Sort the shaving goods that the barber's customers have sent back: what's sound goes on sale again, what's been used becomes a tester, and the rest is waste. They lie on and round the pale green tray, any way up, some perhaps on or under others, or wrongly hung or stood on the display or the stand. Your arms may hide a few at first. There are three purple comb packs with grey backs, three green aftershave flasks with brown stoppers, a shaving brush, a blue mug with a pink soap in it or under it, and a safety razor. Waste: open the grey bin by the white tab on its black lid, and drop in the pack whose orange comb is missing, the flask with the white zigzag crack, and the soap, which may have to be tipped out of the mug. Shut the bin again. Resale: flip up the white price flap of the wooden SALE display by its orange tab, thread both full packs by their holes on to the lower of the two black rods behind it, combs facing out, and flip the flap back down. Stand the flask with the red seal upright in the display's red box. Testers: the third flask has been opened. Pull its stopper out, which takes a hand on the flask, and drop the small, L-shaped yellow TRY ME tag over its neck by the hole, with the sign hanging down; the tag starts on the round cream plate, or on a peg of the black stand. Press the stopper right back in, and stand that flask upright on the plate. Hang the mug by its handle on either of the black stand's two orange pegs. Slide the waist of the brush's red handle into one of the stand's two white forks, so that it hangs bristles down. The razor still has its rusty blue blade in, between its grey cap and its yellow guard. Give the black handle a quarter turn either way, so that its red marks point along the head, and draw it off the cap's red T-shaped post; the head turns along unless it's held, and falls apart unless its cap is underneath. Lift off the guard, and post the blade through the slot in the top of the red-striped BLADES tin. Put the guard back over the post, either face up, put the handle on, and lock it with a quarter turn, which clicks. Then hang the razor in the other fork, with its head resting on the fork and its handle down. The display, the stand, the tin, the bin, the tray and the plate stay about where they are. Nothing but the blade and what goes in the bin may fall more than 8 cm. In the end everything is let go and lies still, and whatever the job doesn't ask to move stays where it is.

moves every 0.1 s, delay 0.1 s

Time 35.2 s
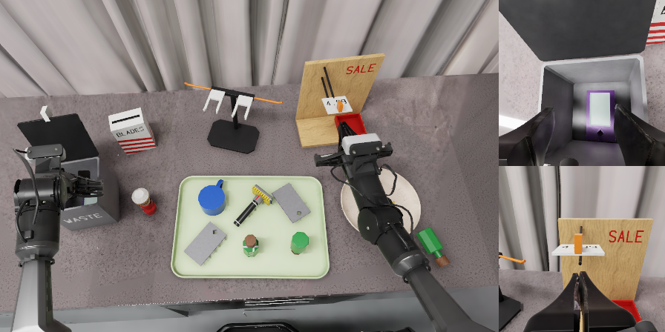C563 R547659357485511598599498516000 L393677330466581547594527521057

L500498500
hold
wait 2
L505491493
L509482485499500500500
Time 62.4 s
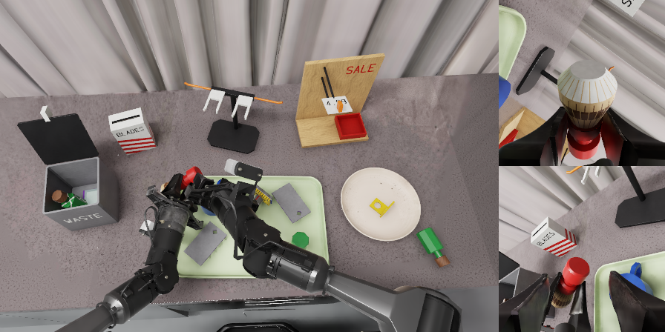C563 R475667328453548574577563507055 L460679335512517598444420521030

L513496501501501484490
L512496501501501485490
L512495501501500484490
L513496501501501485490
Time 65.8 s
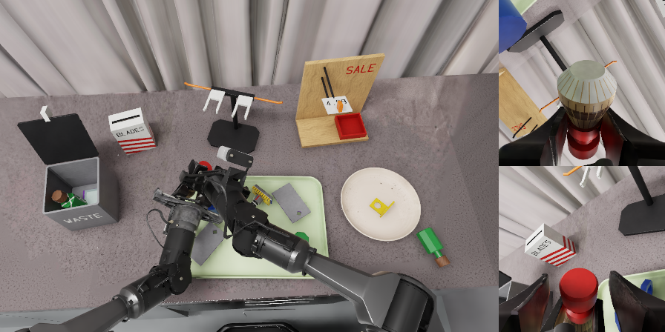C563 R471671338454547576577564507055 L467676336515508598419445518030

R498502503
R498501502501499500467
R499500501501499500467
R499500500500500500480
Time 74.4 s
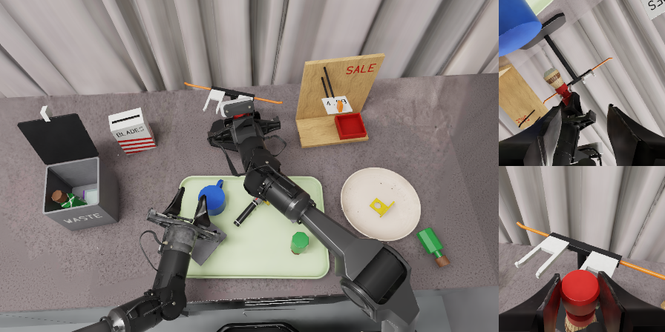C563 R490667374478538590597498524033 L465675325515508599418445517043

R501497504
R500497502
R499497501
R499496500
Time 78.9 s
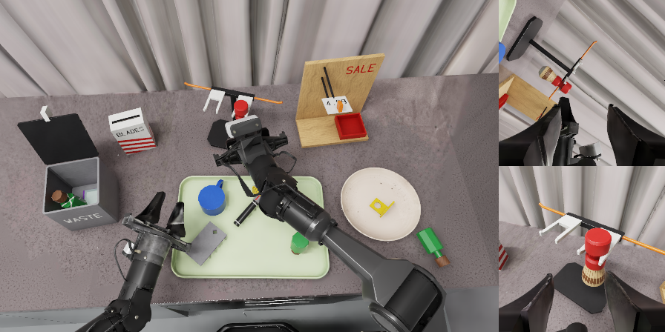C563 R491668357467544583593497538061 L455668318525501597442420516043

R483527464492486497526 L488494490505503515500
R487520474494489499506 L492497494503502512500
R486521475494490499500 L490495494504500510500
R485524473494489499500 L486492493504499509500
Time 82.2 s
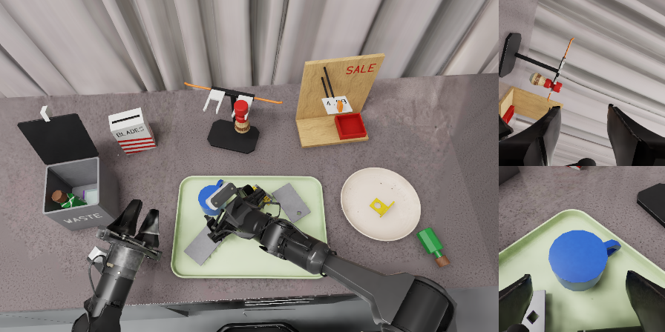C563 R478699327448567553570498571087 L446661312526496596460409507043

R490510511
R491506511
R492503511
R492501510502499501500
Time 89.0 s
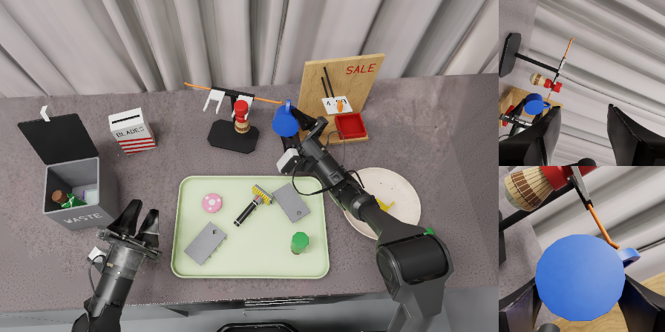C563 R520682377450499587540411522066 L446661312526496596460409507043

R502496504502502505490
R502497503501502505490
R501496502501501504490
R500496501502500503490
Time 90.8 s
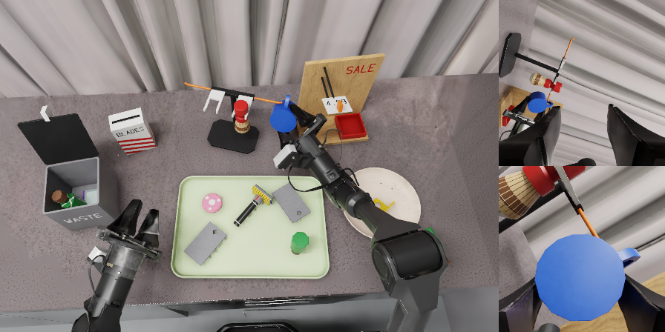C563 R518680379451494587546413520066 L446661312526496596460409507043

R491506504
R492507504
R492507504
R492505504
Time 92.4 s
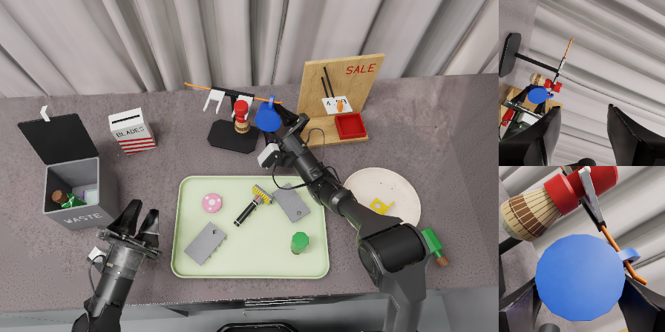C563 R509683382451496587545413521066 L446661312526496596460409507043

hold
R500498499
R500497499
R500497499
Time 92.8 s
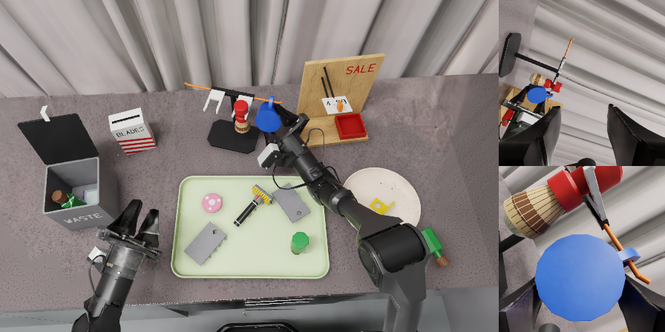C563 R509683382452497587544413521066 L446661312526496596460409507043

R500499499
R500502498500500501490
R500501498
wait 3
R500501498500500501515
R500501499500500501515
R501500499500500501510
hold
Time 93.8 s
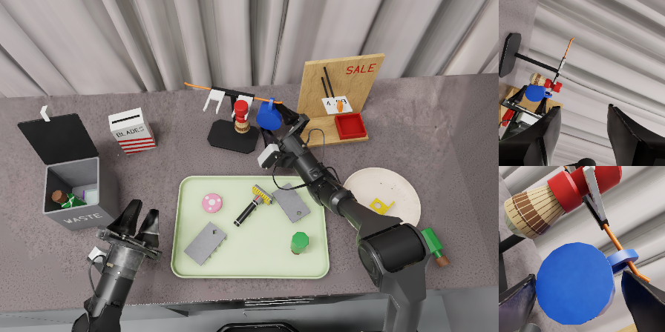C563 R509683381452496587545413521079 L446661312526496596460409507043

R500502500
hold
hold
hold
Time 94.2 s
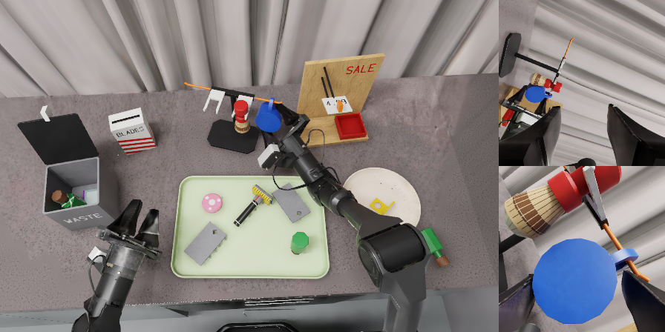C563 R509683381452496587545413521079 L446661312526496596460409507043

hold
hold
hold
hold
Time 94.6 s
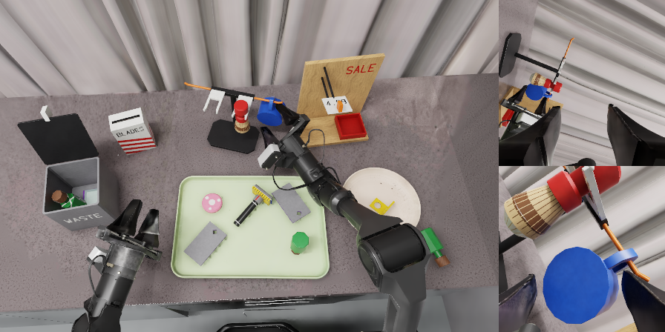C563 R509683381452496587545413521079 L446661312526496596460409507043

hold
hold
hold
hold
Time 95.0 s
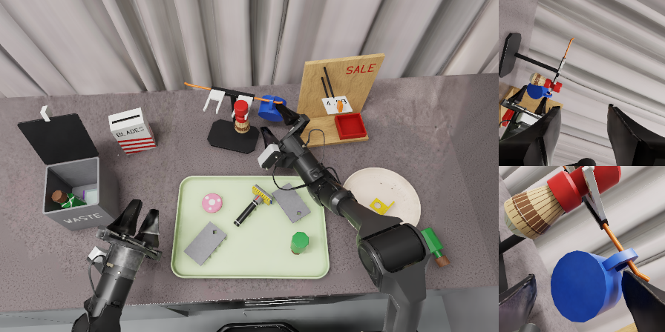C563 R509683381452496587545413521079 L446661312526496596460409507043

hold
hold
hold
hold
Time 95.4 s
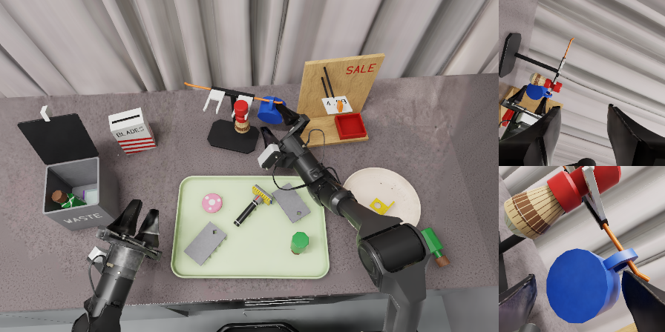C563 R509683381452496587545413521079 L446661312526496596460409507043

hold
hold
hold
hold
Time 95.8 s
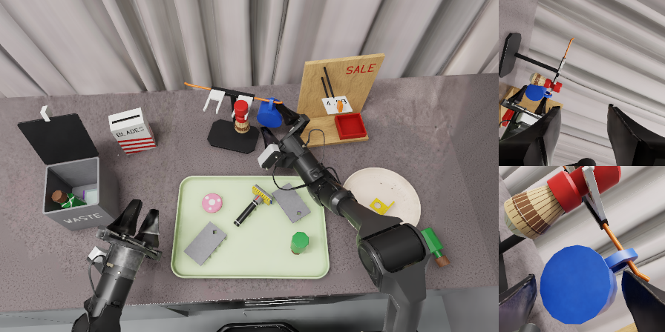C563 R509683381452496587545413521079 L446661312526496596460409507043

hold
hold
hold
hold
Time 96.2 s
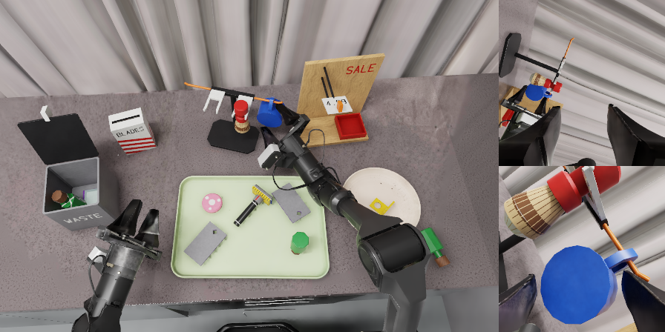C563 R509683381452496587545413521079 L446661312526496596460409507043

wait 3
R503499496 L503504501499501504500
R505499491501500500500 L507507501497503507500
R507498488 L511511501495505510500
R508495486 L514513501494507512500
R512496481 L516517502493508516500
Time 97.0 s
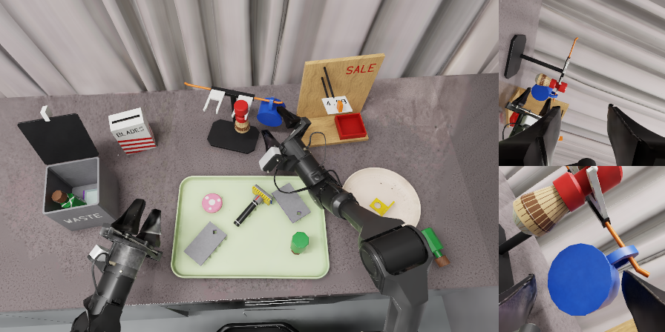C563 R510684379451497587545413522079 L447663313528500596465407511043

R516499476 L517519504492509520500
R513500482 L517519505491510521530
R508500491 L516520505490510522530
R504499497 L514519505490510522518
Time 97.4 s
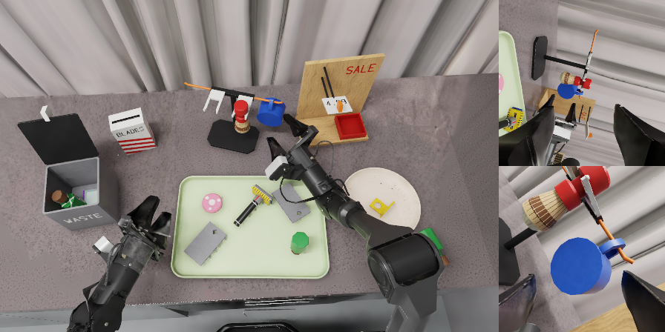C563 R514684373452496588546414522079 L452668314535516592486403522063

R503499498 L513519505490510522500
R503499498 L512519505490510521500
R503500498 L511518505490510521500
R502500499 L511518504490510521500
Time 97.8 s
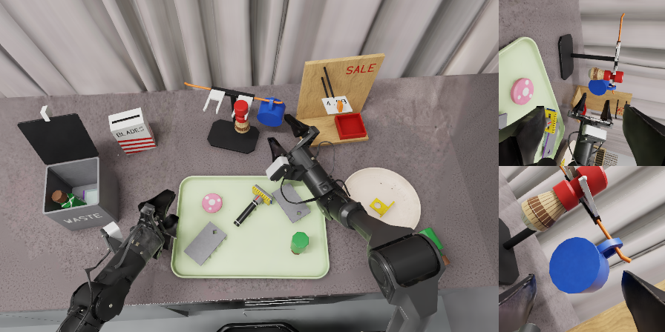C563 R514683373452496588546414521079 L457675317539536585513407533074

L510517504490510520500
L509517504490510519500
L510516503490510519500
L511516501490511520500
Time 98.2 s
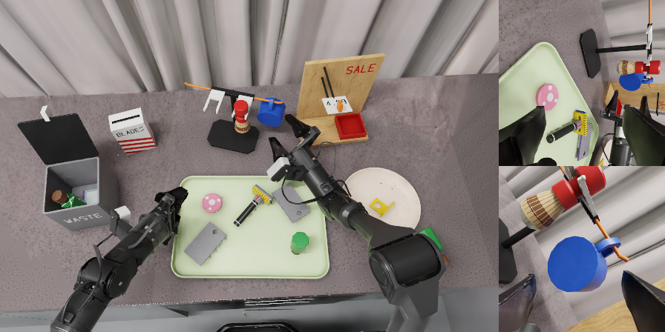C563 R515683373452495588546413520079 L459682320536557574541419542074

L510516501490511520500
L509516501490510519500
L508515500489509519500
L508515499490510520500
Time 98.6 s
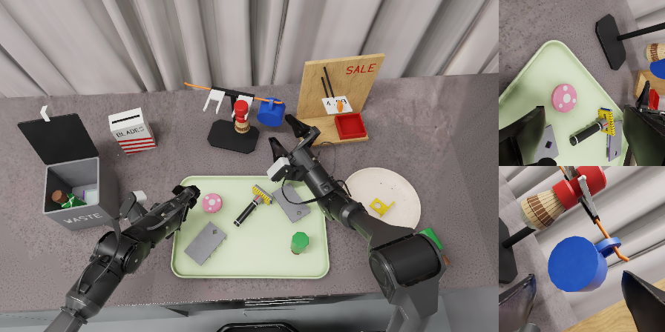C563 R515683373452495587546413520079 L462686323531570564561434543074

L507515498490510521500
L506515498489509521500
L506515497489509522500
L504514496489510522500
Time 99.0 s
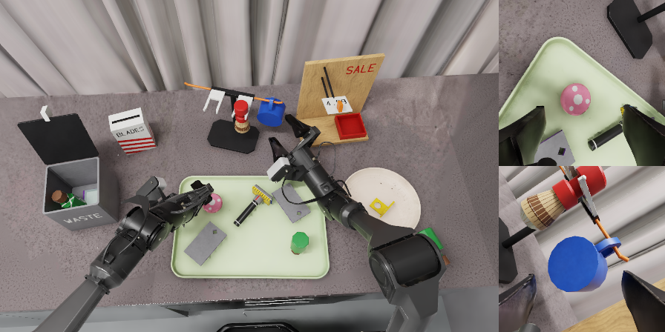C563 R515683373452495587546413520079 L465692326520583553578454542074

L503513495490510522500
L502512494490510522500
L500510493490508521500
L496505491492506517500
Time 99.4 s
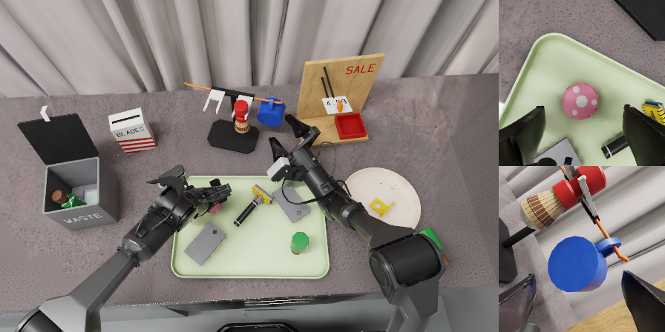C563 R515683373452495587546413520079 L469698328506590542591477536074

L495502490494504513500
L494499490495503511500
L494498490496502510500
L494497490496502509500
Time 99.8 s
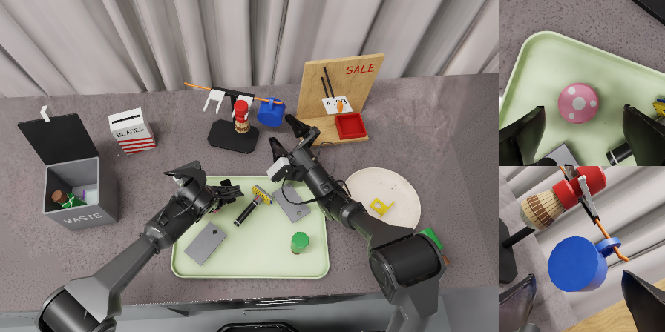C563 R515683373452495587546413520079 L472701329498593537595489531074

L494496490496502509500
L493495490496501508500
L490493489497500507500
L487492487497499506500
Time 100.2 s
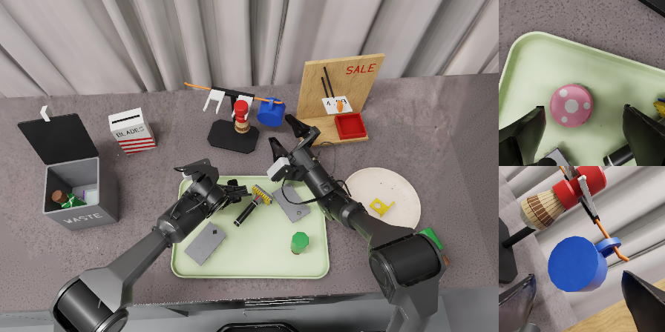C563 R515683373452495587546413520079 L474703331495593535596495528074

L486490487498499505500
L486490487498499504500
L486490487498499504500
L486490486498499504500
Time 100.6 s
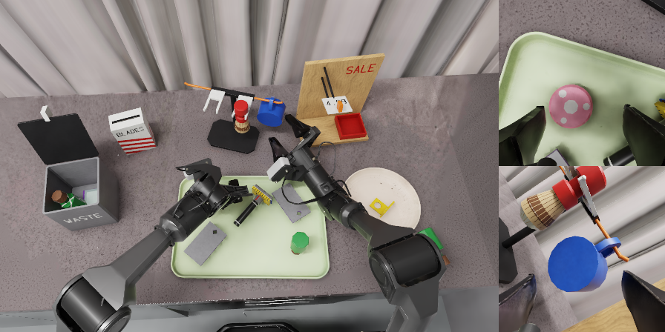C563 R515683373452495587546413520079 L474703331493594534596497527074

L488490488498499503500
L491492491
L494496494
L497500497
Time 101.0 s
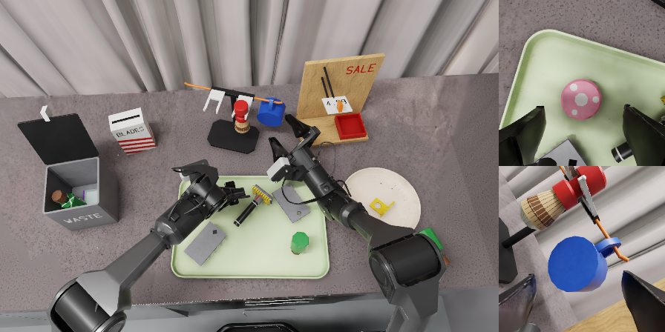C563 R515683373452495587546413520079 L472700328491594533596499528074

L498501498
hold
hold
hold
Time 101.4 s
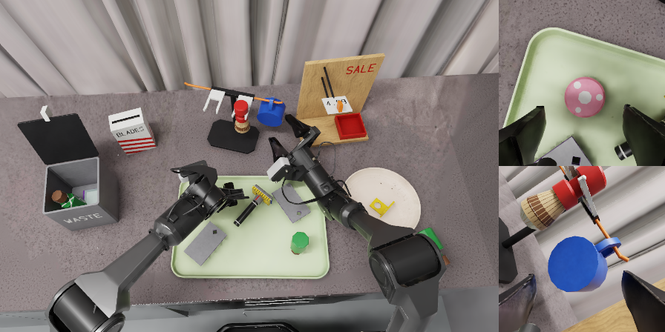C563 R515683373452495587546413520079 L471700327490594533596500528074

hold
L501509506501500499500
L501516510
L502515511
L502516512
L501518512
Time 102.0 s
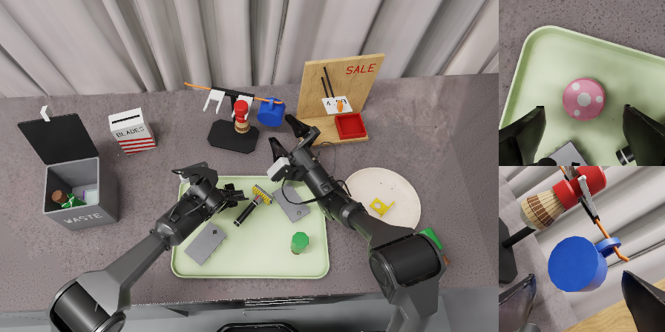C563 R515683373452495587546413520079 L471703328491594533596500527074

L500518511
L500516510
L501511508
L501510508
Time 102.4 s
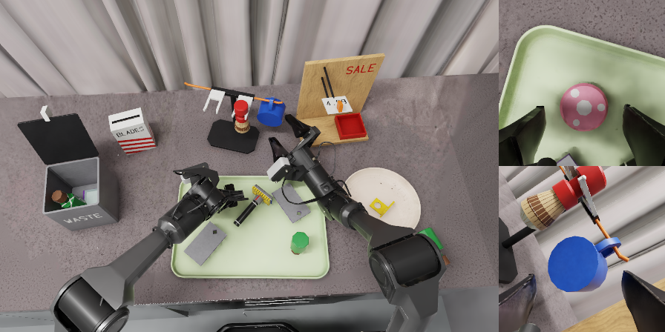C563 R515683373452495587546413520079 L471707330491594533596500527074

L500511507
L499513507
L499514507500499500500
L500511507
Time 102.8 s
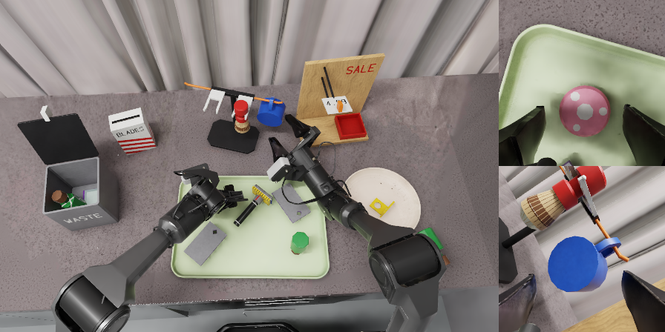C563 R515683373452495587546413520079 L470709330491594533596500527074

L501508506
L501506506
L501505505
L500504505
L500504505
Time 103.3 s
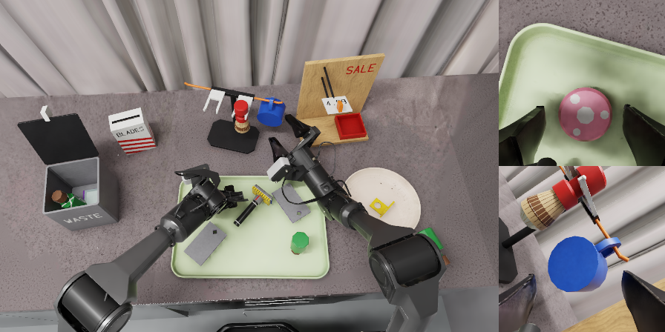C563 R515683373452495587546413520079 L470711331490594533596501527074

L500504504
L501503503501499499467
L501501501501499500467
L500500501500499500480
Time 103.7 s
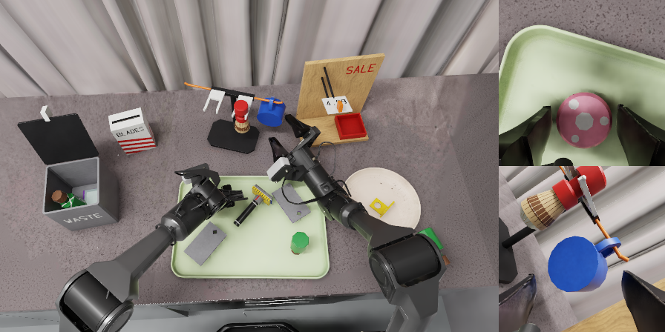C563 R515683373452495587546413520079 L470712332491594533596500528052

L500499500500500500490
L500499500500500500490
L500500499500500500490
L501500499
L500499500
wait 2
L499489498
L498479496499501501490
L494468497501501501490
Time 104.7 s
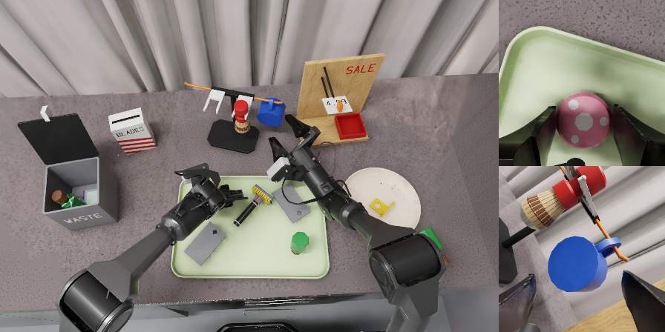C563 R515683373452495587546413520079 L470711332490594534596500529052

L491461498
L478456498505501499490
L467454499506500499490
L454455499507499499490
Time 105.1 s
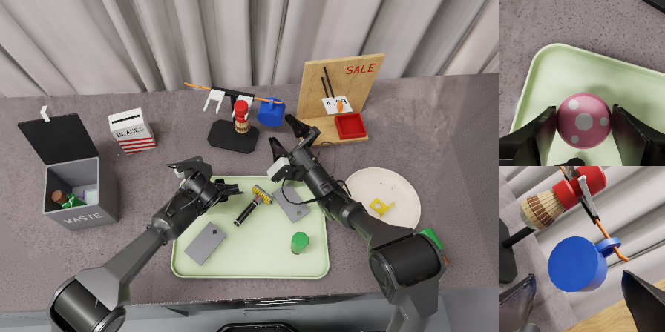C563 R515683373452495587546413520079 L466700332490593536596500528052

L446459498507498500490
L449466497507498501490
L455472497506499501490
L461476498505499500490
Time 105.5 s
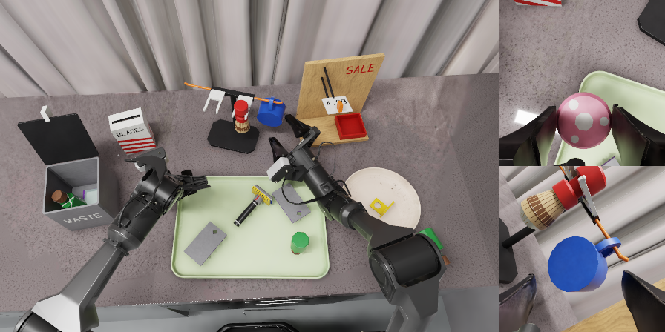C563 R515683373452495587546413520079 L448686332488589544595497532052

L462477499505499500490
L462477500505499500490
L464478500505499501490
L464479501506499501490
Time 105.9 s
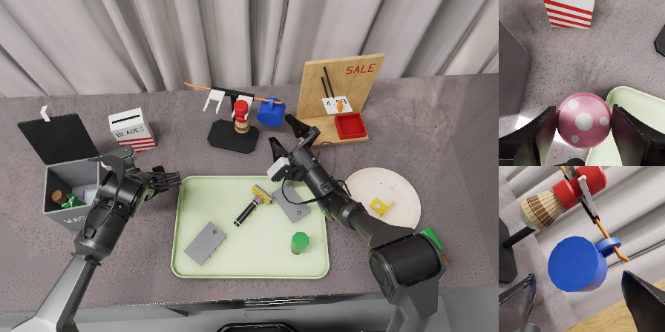C563 R515683373452495587546413520079 L436680331486587548594496534052

L464479502506498501490
L464479504507498501490
L463481505507498501490
L462483507508497501490
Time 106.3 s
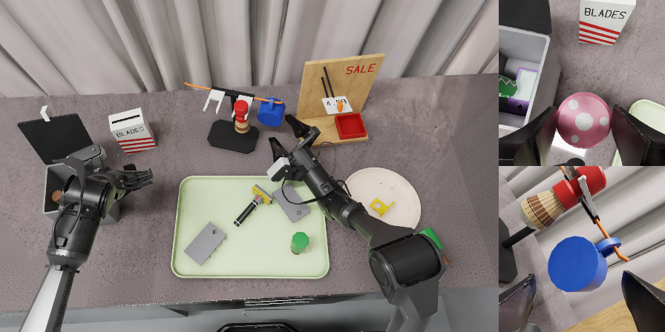C563 R515683373452495587546413520079 L421674329482585550592497539052

L462483509508497501490
L462488511508496501490
L461493511507496501490
L463495511507496501490
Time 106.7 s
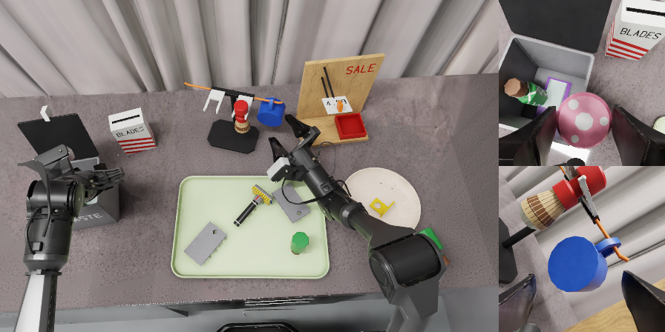C563 R515683373452495587546413520079 L408672329477583551589497545052

L466501512505496501490
L470504513504497501490
L475507515504497501490
L482507515504498500490
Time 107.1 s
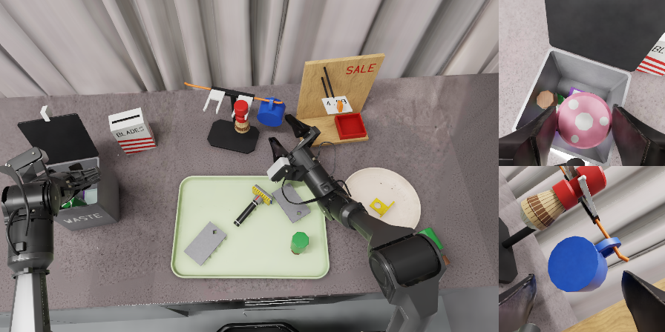C563 R515683373452495587546413520079 L396672328472582550586498551052

L491510513503500500490
L497511512
L500511511503502499490
L500509511503501499490
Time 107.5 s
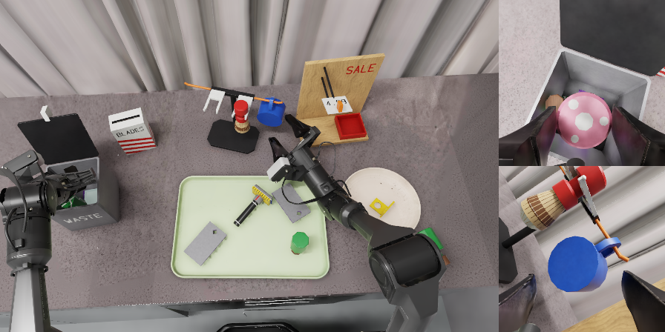C563 R515683373452495587546413520079 L393676328470582549585499553052

L501507511503501499490
L501507511503501499490
L501508511503502500490
L501508511503501500490
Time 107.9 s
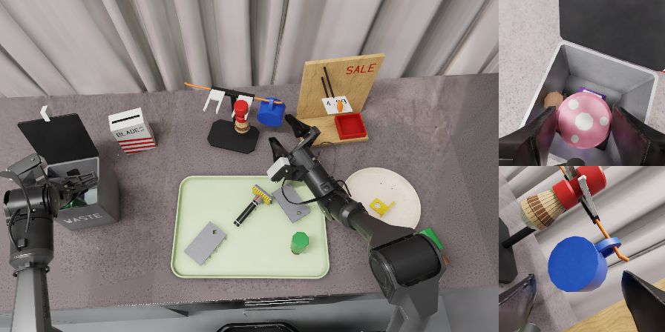C563 R515683373452495587546413520079 L393679328471583548585499553052

L501504511504501500490
L500501511504501500490
L500499512504501500521
L500498511504501500521
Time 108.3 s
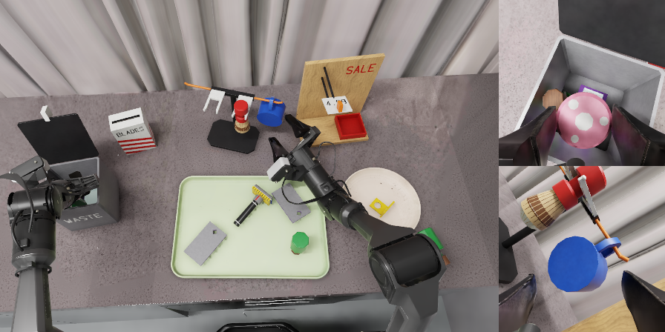C563 R515683373452495587546413520079 L393682328471583547585500553055

L500498511504501500514
L500498511504501500500
L501499509503501499500
L501499506
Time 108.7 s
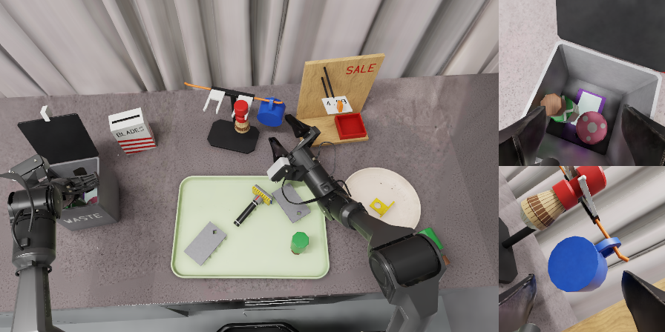C563 R515683373452495587546413520079 L392681329471582549585499552071

L501499504
L501498502
L500498501
L500498501
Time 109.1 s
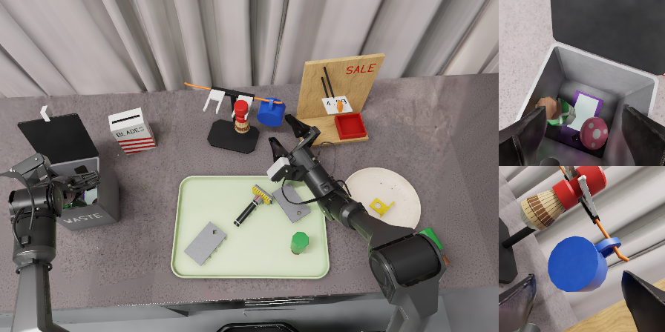C563 R515683373452495587546413520079 L393682330472582550585497552071

hold
hold
hold
hold
